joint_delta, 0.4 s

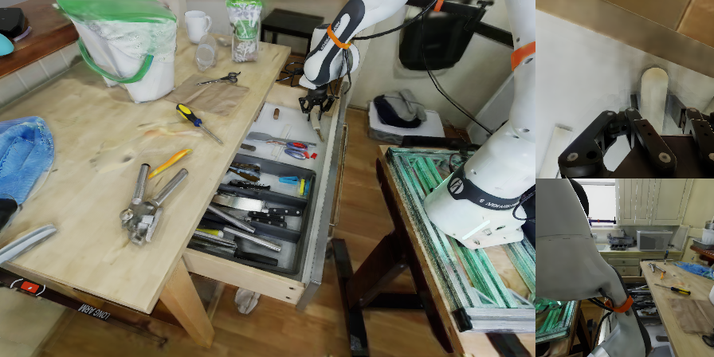R joints -58 47 -3 -109 -3 154 -154, 277 -527 -182, -7 0 -100, -99 -9 7, 43. Camera 498 367 448, -4 -66 -75, -100 -1 6

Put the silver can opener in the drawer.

R501479499488499492500499
